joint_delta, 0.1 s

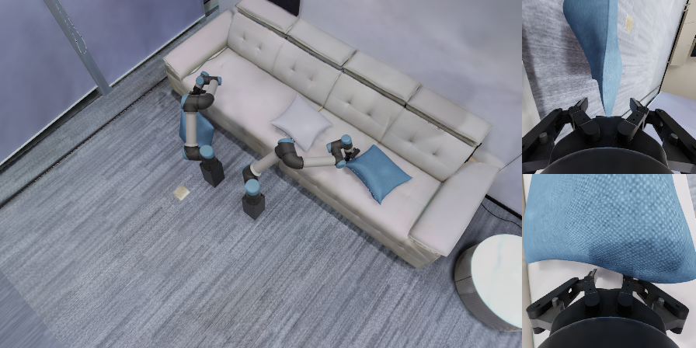R joints -218 -46 60 -122 -98 61, 724 -697 482, 16 -31 -94, -97 15 -21, 46. L joints -144 -45 67 -74 -60 114, 342 815 395, -72 9 -69, -69 -6 72, 85. Camera -813 -1030 2933, 35 30 -89, 64 -76 0

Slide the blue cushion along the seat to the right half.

R509473474554497508539 L500500500500500500501
